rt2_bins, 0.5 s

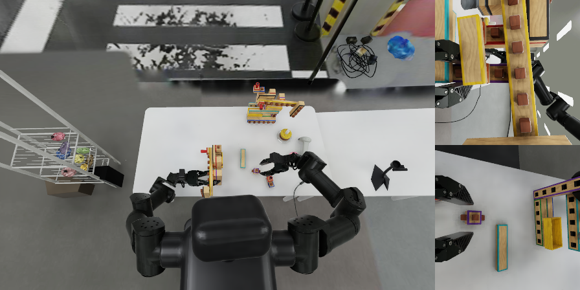R 390 -241 68, 4 60 -80, 100 -7 0, 49. L 324 19 141, 0 -100 0, -100 0 -1, 31. Camera 47 22 1337, 37 0 -93, -2 -100 -1

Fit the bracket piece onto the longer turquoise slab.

0 126 124 117 127 128 127 136 128 128 128 128 128 128 255
